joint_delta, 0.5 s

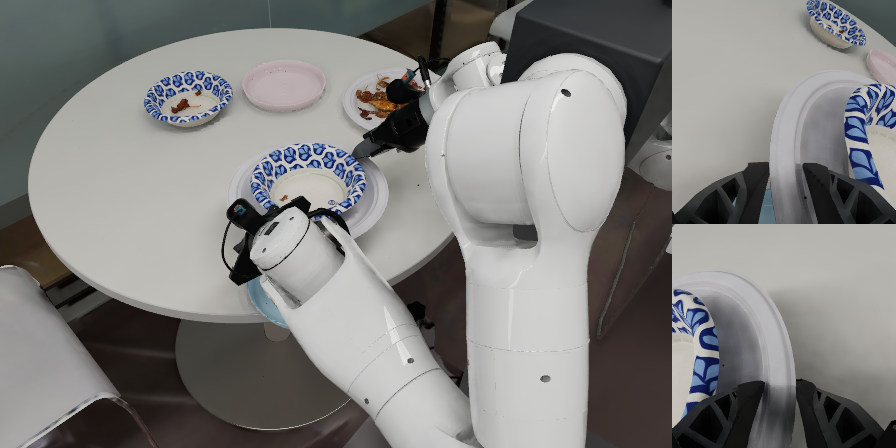R joints -107 -66 68 -134 73 39 -55, 364 -71 101, 66 28 -70, -6 -91 -41, 17. L joints 121 -61 -92 -130 -61 38 16, 377 170 103, 74 -33 -59, -7 -91 42, 19. Camera -126 576 764, 45 -54 -71, -77 -64 0

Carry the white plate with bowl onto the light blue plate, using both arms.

R500496408486447498513483 L708482382438520405427481
